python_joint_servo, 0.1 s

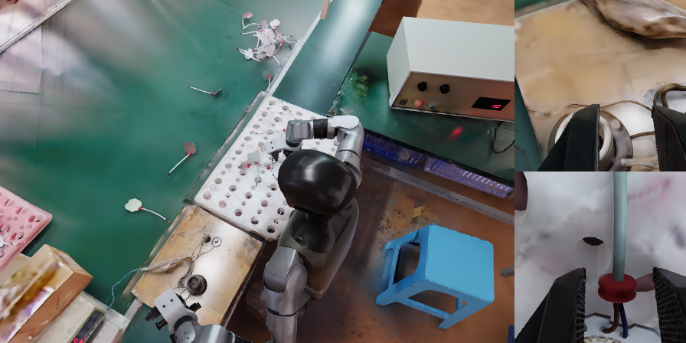R joints -41 -78 39 -15 36 74 42, 220 -264 41, 5 4 -100, 70 -71 1, 23. L joints 27 50 52 -24 -37 49 -47, 214 323 120, 77 -21 -61, -27 -96 -1, 19. Camera -50 303 983, 30 -42 -86, -81 -58 0
right.servo_j([-0.710, -1.364, 0.685, -0.264, 0.632, 1.288, 0.735])
right.gripper.move(0.023)
left.servo_j([0.467, 0.876, 0.908, -0.426, -0.637, 0.855, -0.821])
left.gripper.move(0.019)

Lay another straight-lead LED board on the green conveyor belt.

right.servo_j([-0.712, -1.360, 0.688, -0.262, 0.638, 1.288, 0.734])
right.gripper.move(0.017)
left.servo_j([0.389, 0.861, 0.863, -0.496, -0.696, 0.887, -0.837])
left.gripper.move(0.020)
